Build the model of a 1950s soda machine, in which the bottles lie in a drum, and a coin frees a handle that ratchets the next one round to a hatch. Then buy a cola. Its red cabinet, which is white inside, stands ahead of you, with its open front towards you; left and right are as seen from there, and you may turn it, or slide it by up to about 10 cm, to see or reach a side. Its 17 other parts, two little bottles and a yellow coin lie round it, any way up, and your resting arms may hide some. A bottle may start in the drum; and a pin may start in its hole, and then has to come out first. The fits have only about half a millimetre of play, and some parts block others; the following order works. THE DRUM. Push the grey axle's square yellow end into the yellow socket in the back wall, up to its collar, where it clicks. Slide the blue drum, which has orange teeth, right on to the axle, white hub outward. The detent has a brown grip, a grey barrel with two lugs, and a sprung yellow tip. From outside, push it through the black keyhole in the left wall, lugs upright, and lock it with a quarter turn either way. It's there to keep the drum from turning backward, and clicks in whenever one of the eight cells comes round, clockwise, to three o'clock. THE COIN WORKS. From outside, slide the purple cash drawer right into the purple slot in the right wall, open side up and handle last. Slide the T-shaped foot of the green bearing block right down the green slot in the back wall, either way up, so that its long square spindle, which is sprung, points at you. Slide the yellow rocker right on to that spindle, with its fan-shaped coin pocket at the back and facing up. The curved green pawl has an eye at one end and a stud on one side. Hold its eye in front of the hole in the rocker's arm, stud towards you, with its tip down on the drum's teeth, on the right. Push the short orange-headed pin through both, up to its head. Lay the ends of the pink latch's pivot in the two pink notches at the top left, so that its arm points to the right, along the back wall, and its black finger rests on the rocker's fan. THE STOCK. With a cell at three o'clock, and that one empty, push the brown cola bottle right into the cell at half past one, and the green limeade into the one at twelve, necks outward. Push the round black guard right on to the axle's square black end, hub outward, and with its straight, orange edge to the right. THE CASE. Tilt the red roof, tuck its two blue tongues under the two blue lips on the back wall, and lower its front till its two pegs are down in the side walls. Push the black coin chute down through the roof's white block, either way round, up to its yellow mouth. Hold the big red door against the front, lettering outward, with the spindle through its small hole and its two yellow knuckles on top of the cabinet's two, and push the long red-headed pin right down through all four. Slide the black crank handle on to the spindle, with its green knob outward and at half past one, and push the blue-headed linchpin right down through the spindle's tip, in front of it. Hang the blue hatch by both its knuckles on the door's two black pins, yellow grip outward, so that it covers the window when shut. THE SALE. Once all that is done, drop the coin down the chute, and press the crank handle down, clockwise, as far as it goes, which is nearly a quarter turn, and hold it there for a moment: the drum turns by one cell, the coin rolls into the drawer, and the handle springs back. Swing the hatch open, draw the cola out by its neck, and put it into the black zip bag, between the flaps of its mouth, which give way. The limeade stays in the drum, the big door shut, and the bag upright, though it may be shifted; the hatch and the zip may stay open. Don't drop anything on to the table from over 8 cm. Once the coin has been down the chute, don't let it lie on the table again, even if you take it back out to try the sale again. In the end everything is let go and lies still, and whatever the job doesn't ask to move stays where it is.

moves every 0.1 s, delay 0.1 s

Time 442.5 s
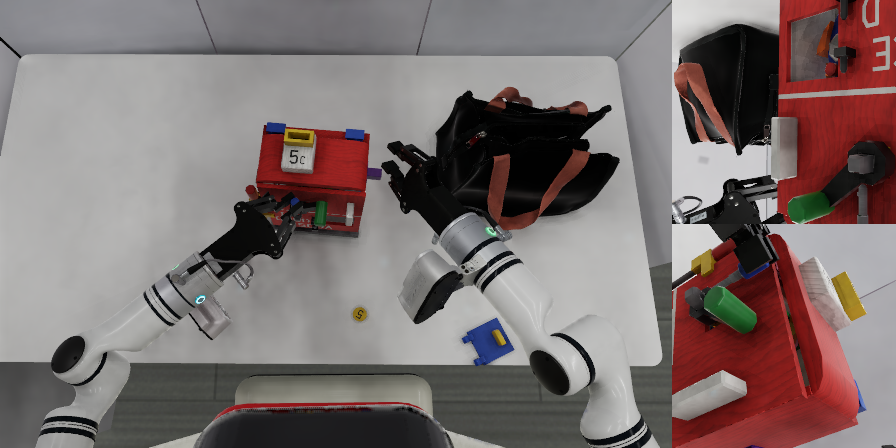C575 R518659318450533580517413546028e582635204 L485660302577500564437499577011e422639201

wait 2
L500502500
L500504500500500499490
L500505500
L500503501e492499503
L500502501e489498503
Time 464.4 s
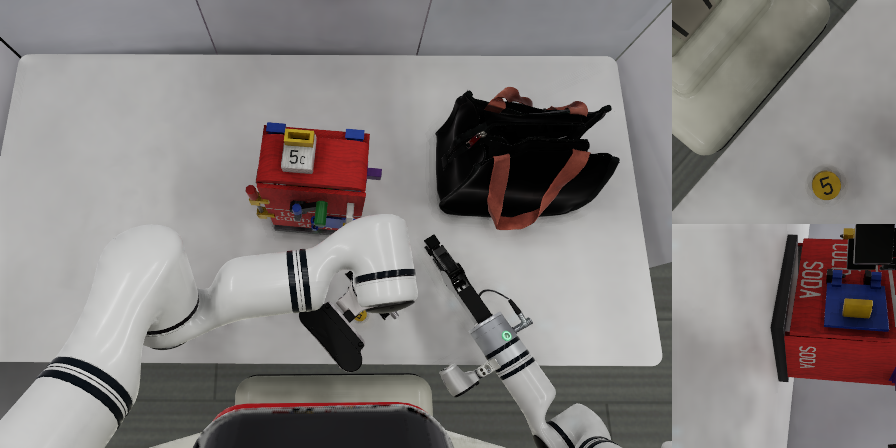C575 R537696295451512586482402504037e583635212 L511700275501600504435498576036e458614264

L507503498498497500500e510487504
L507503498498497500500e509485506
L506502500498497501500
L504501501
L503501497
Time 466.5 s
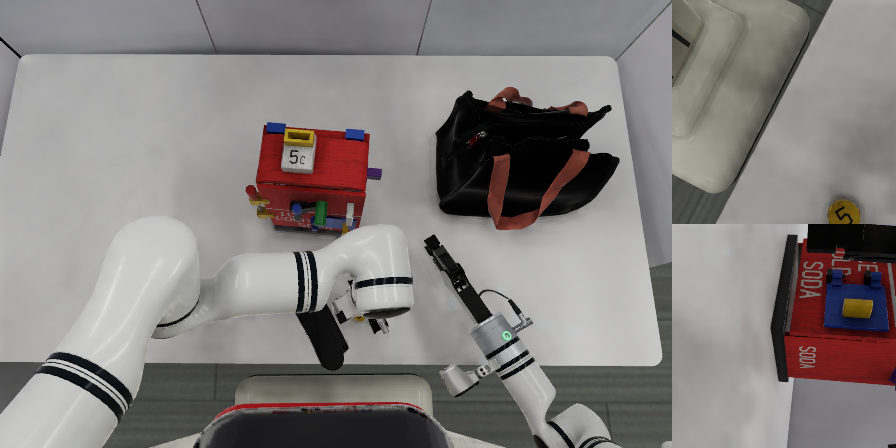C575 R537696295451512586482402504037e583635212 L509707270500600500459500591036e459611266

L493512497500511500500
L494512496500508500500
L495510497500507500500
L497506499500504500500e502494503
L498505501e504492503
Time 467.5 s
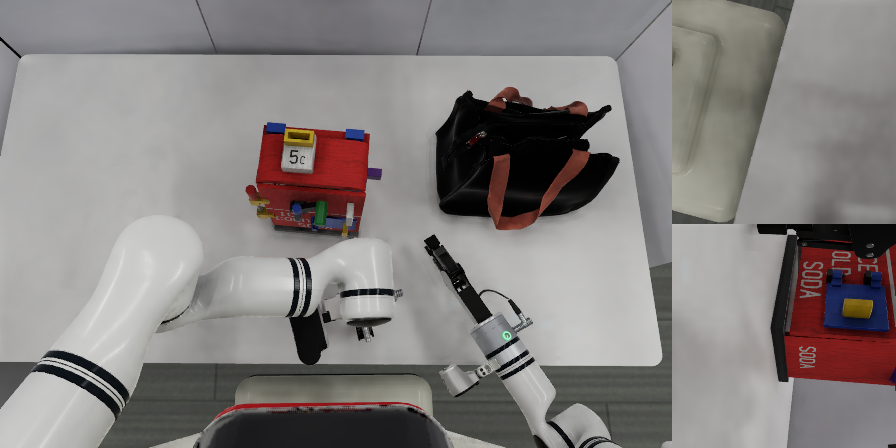C575 R537696295451512586482402504037e583635212 L507714268501600499476501597036e458610267

L499502500501500501493e503495502
L500500501501500500495
hold
L498500502
L498500502
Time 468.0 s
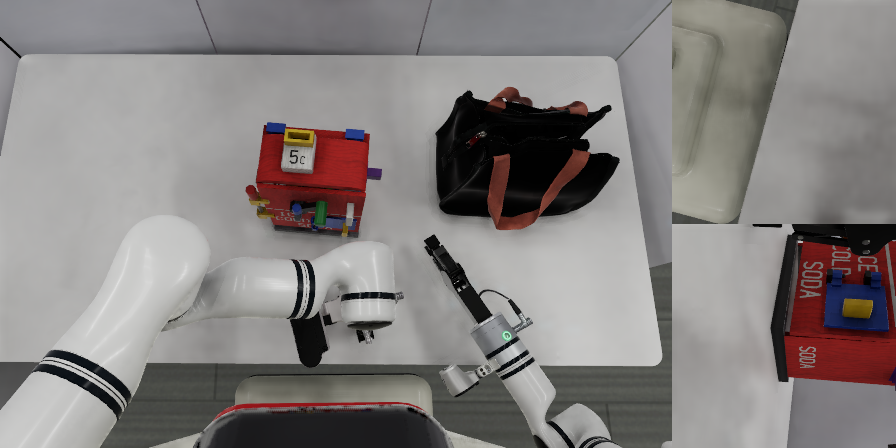C575 R537696295451512586482402504037e583635212 L507715268500600500476500597030e459609267

L499502501
L499504501
L500503501500501500470
L500501500500501500470
L500500500500500500478
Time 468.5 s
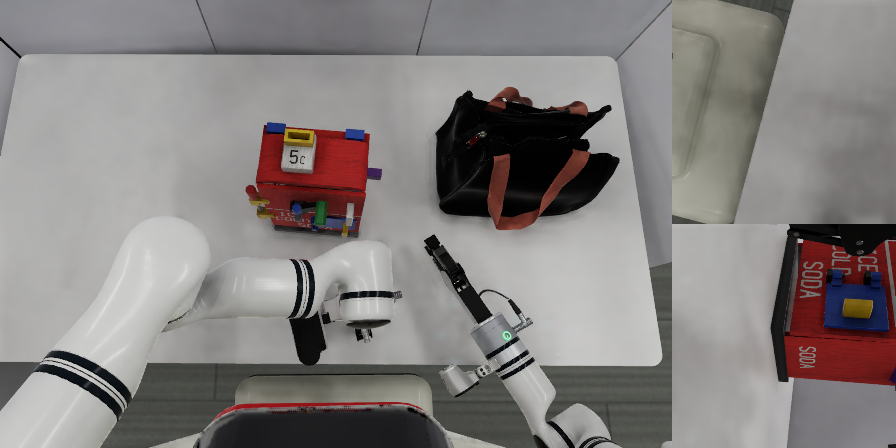C575 R537696295451512586482402504037e584635213 L506716268500600500476500597023e459609267

L500500500500500500478
L500500500500500500478
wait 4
R492499499499493497500 L500495500
R483498497498486494500 L500489500
R482496497498482492493 L497483505501493496490
R483497497498482492493 L493480508503486492490
R483497498498482492491e520484516 L489485513504485491490
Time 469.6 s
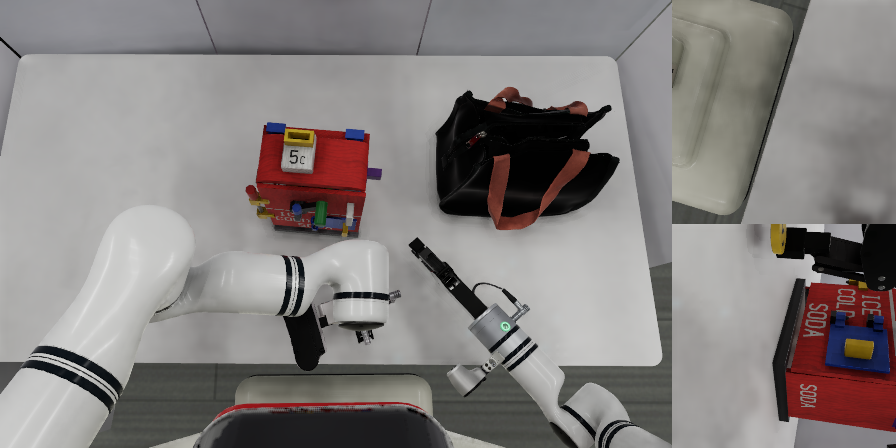C575 R530695294436519575475403503034e591630217 L506711268504600500469501595023e454608269

R481497497498482493494e516485517 L489491513503485492490
R482496497499482493492 L490493511502485491490
R481496497499482493495 L490493510502485491490
R481496498500482493495 L489494510501484491490
R481496497500481494500 L490494510501485490490
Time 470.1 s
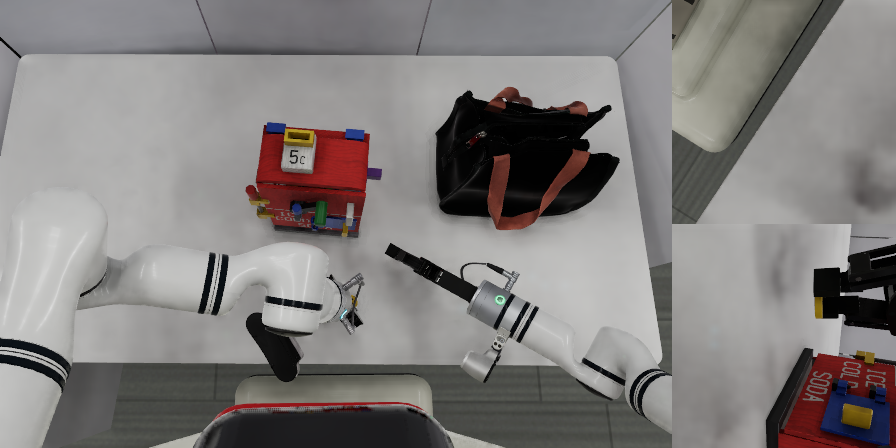C575 R519694292419529551464407496023e598623229 L502706272519598507444505583023e437607271

R483497497500482495500e496492525 L490494509501486491490
R486497499501485496500e494496519 L490495508500488492490
R488498499502488497500 L493496506500490493490e475511487
R489497499501490498500 L494496507500490494490e477511486
R491498499500492498500 L495496505499491494490
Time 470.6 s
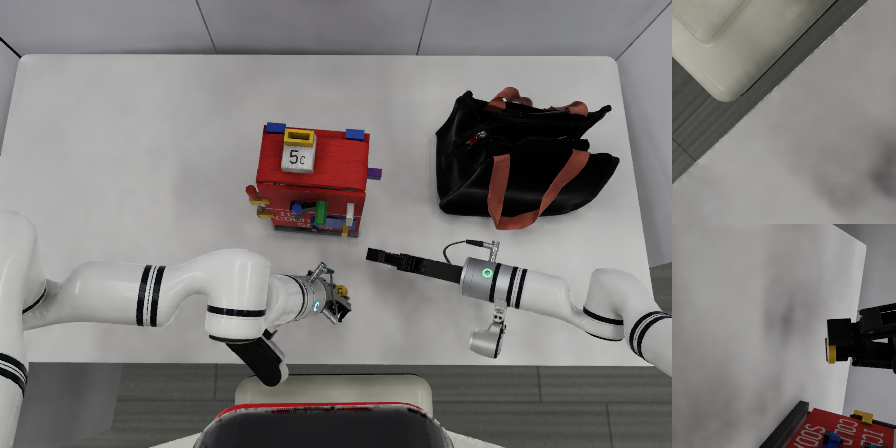C575 R512693290411535528460409486021e596619241 L498703275531594513429514569023e422611267

R493498499500493499500 L494496505499492495490
R494498499500494499500e495503503 L495497505500493495490
R496499500500497499500e498504497 L496497505500494495490
L496496505500493495490
L496496505500493495490
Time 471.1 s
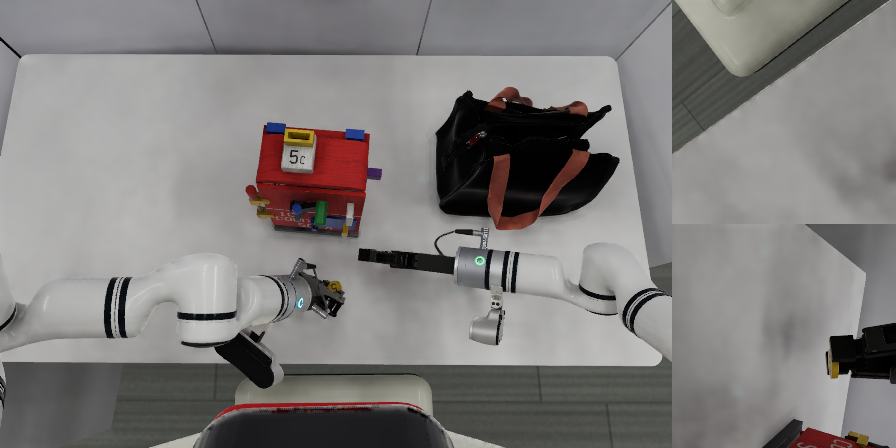C575 R509692290409537519460410483021e594618244 L496701277538591516422522558023e414614262

L497498502500496497490
L498499502
L501499502
L501499502
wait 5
R493506488501500499500
R487510477
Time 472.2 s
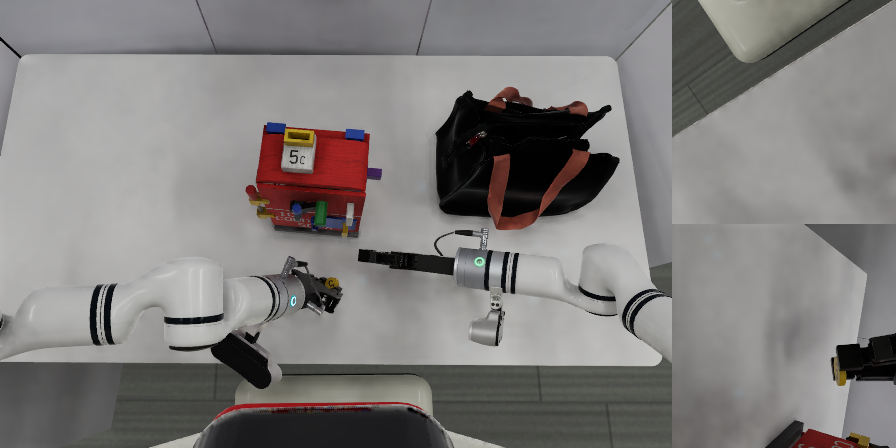C575 R508692289409537520459410482021e594619244 L495701278540590518420525554023e411615260

R488510476500500498500
R487510486
R486509492
R489507495
R490505498
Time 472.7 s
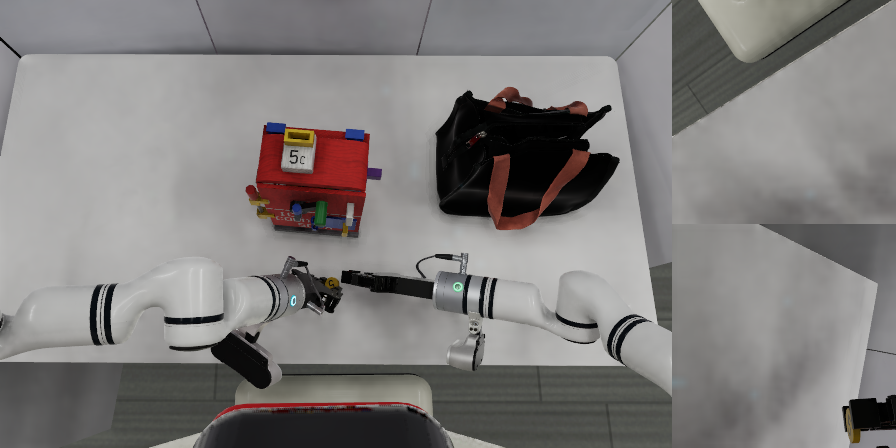C575 R502697282410539520457411482021e594622239 L496701278540590518420525554023e411615260

R491505501e493508497
R492504501e494507497
R495503500
R497504501
R496504502
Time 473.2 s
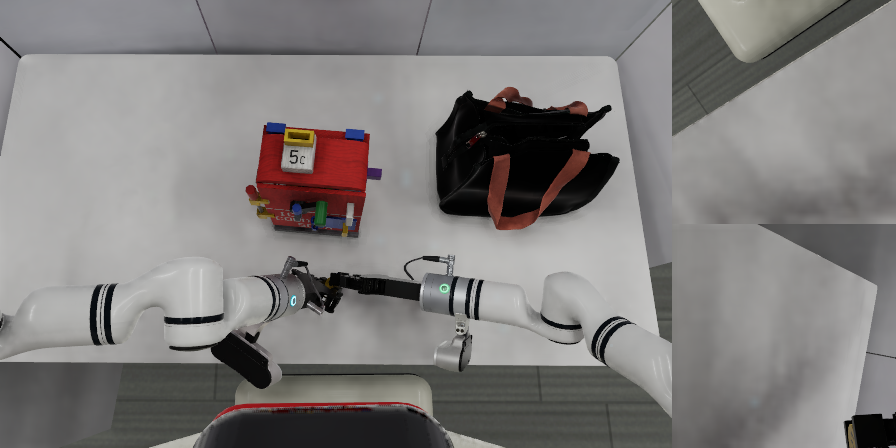C575 R498698281410539520458411482021e591624239 L496701278540590518420525554023e411615260

R494503502
R494503501
R495503501
R498502501501499499480
R500501501501499499480
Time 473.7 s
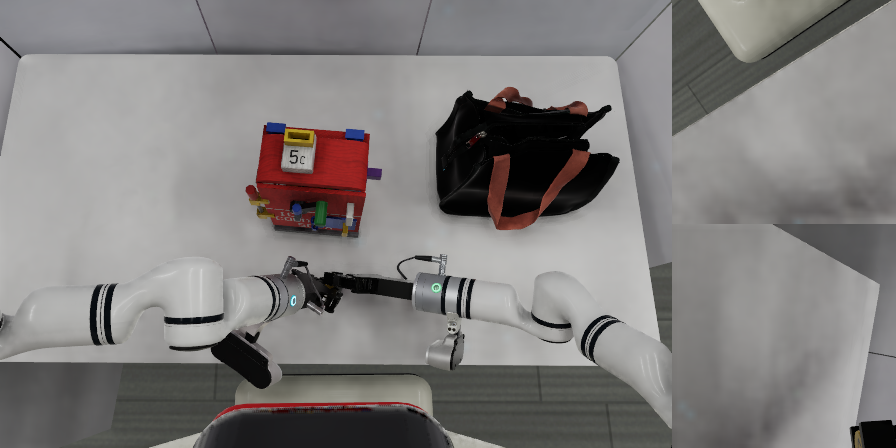C575 R495700282410539520458411482016e589626239 L496701278540590518420525554023e411615260

R501501501500500499490
hold
hold
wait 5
L499500500500500500514
L499500500500500500513
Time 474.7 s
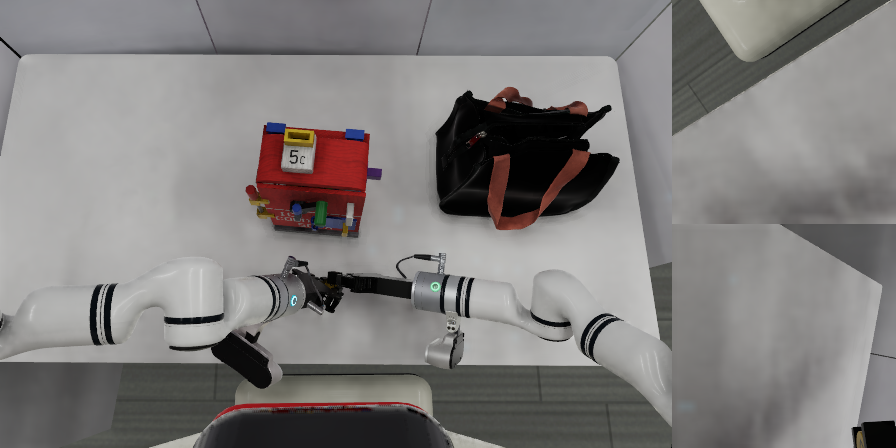C575 R495700282410540520457412482005e589625240 L496700278540590518420525554023e411615260

L500500500500500500510
L500500499
hold
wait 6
L494487499
L488473497500499499500
